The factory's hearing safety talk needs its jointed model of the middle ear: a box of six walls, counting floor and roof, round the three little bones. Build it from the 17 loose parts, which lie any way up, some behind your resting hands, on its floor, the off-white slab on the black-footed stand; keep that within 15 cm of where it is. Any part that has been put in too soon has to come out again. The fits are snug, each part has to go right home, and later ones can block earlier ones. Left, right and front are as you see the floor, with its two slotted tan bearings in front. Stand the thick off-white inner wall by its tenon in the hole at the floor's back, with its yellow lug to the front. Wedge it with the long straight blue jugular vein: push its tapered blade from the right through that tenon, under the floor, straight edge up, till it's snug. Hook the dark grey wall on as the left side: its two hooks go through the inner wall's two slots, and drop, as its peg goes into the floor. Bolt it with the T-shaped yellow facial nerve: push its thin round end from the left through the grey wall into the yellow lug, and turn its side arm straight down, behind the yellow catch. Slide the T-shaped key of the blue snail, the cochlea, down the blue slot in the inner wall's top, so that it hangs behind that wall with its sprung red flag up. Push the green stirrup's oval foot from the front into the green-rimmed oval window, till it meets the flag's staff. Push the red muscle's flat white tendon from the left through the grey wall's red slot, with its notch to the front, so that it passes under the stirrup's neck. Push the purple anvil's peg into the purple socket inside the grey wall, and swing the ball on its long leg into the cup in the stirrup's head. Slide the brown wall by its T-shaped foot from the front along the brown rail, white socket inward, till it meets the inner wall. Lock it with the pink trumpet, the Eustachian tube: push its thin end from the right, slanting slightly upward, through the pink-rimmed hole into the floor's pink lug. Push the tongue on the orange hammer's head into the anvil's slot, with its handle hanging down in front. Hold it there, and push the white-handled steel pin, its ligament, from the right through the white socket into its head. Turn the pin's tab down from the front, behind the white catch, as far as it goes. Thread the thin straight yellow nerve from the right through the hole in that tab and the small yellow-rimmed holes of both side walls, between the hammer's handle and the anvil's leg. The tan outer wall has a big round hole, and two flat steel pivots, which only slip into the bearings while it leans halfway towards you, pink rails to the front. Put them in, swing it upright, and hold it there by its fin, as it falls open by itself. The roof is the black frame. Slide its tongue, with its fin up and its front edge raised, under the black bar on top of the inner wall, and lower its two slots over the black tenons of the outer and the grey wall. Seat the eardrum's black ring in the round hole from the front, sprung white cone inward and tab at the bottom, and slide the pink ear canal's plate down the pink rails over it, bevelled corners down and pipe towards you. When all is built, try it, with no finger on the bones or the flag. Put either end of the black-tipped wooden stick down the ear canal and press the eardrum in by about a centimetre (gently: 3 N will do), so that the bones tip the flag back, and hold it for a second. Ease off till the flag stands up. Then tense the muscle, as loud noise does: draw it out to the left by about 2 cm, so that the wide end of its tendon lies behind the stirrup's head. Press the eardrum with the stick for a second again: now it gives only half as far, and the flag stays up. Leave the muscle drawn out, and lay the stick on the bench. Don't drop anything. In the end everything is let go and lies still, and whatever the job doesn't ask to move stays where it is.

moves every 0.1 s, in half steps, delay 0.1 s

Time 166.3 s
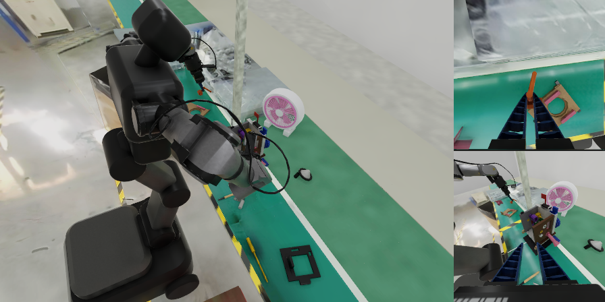C546 R516706453494547588598518497029e493618367 L468750615531595501531491405011e395665582

R435420596490494539500 L508462420491524473490
R439428601494490543500 L508456408490526470490
R439434603498486551500 L511452400490530467490
R451458618498484556500e596494606 L511450393488532466490e445522463
R449480636495482563500e620494661 L513448390486532465490e451534457
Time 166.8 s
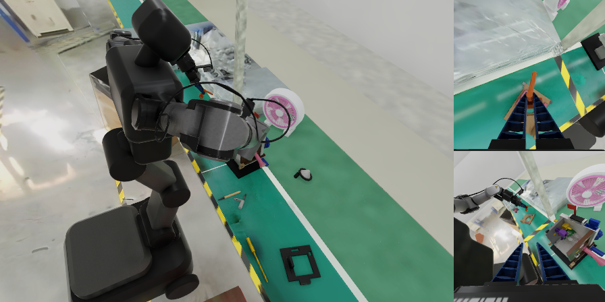C546 R503688476473547584586552499029e499609378 L472739591553583482501478402011e380663577

R445516654491486563500e625520688 L514446388486532463490
R444546656486488555500e606550683 L514446388486532463490
R450556613487492535500 L513446385486534463490
R466548580489500517500 L515444386488534464490
R466536561495500508500 L517444388488532464490
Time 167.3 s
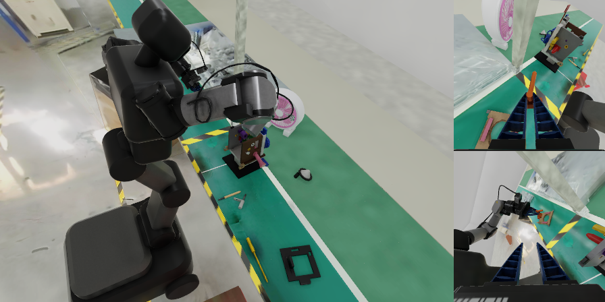C546 R494693507451539578560580498029e520614411 L475726562567559454463473411011e372673568

R462526552 L517444388486534463490
R477516528 L515446391486534465490
R487506509 L514448393486532465490
L512458413489524472490e522540476
L510468433491518480490
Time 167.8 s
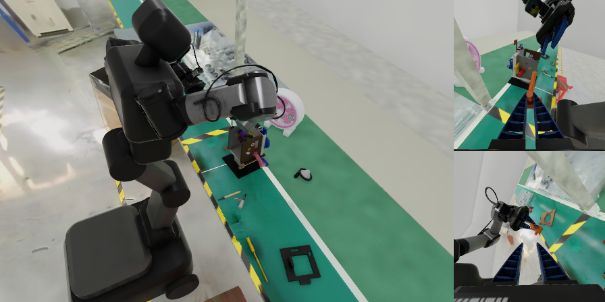C546 R489698515450538577558581497029e523619419 L479712535564531430432481429011e375683561

L505484465498510489490
L501494487498504496490
hold
hold
hold
